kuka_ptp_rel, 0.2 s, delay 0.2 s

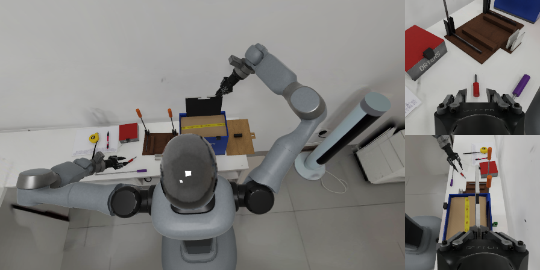R joints -122 -58 76 67 74 -11 -76, 546 -123 438, -8 58 -81, 100 4 -8, 8. L joints 141 7 -46 -83 -64 -17 29, 380 438 46, 44 -50 -75, -74 -67 0, 39. Camera -182 -24 1323, 49 -2 -87, -4 -100 0

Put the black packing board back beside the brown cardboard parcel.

R: PTP_REL {A1 -0.23, A2 -0.64, A3 -1.20, A4 -0.06, A5 0.72, A6 1.33, A7 2.05}
R: GRIP(0.0)
L: GRIP(38.5)
